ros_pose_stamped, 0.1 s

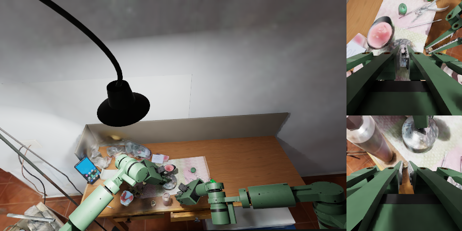R 422 -19 28, 24 35 -91, 82 -57 0, 11. L 495 34 62, 21 -45 -87, -91 -42 0, 9. Base. Camera 111 -1 903, 71 0 -70, -1 -100 -1
right_pose: {position: {x: 0.4223, y: -0.0194, z: 0.0279}, orientation: {x: -0.866, y: -0.450, z: -0.193, w: 0.101}}
right_gripper: {position: 0.0114}
left_pose: {position: {x: 0.4951, y: 0.0338, z: 0.0616}, orientation: {x: 0.815, y: -0.520, z: 0.216, w: 0.139}}
left_gripper: {position: 0.0089}
base: {forward: 0.0000, left: 0.0000, turn_left: 0.000}

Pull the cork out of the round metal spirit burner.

right_pose: {position: {x: 0.4226, y: -0.0197, z: 0.0255}, orientation: {x: -0.866, y: -0.450, z: -0.193, w: 0.101}}
right_gripper: {position: 0.0008}
left_pose: {position: {x: 0.4951, y: 0.0339, z: 0.0616}, orientation: {x: 0.815, y: -0.520, z: 0.216, w: 0.140}}
left_gripper: {position: 0.0000}
base: {forward: 0.0000, left: 0.0000, turn_left: -0.001}
